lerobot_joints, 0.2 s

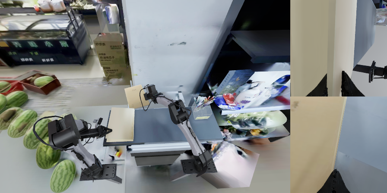R joints 25 159 127 -9 0 0, 626 -19 -14, 69 31 -66, 41 -91 0, 0. L joints 27 106 41 -42 62 31, 249 266 45, 26 -86 -44, -7 -47 88, 13. Camera -115 36 885, 62 -4 -78, -5 -100 0
{"right_j1.pos": 25.1, "right_j2.pos": 159.3, "right_j3.pos": 127.0, "right_j4.pos": -8.6, "right_j5.pos": 0.2, "right_j6.pos": 0.4, "right_grip.pos": 0, "left_j1.pos": 26.6, "left_j2.pos": 106.2, "left_j3.pos": 41.0, "left_j4.pos": -41.8, "left_j5.pos": 62.0, "left_j6.pos": 30.8, "left_grip.pos": 14}

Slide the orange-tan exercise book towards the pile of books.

{"right_j1.pos": 26.3, "right_j2.pos": 161.4, "right_j3.pos": 131.2, "right_j4.pos": -14.4, "right_j5.pos": 2.0, "right_j6.pos": 1.7, "right_grip.pos": 0, "left_j1.pos": 26.5, "left_j2.pos": 106.2, "left_j3.pos": 41.0, "left_j4.pos": -41.8, "left_j5.pos": 62.0, "left_j6.pos": 30.8, "left_grip.pos": 12}
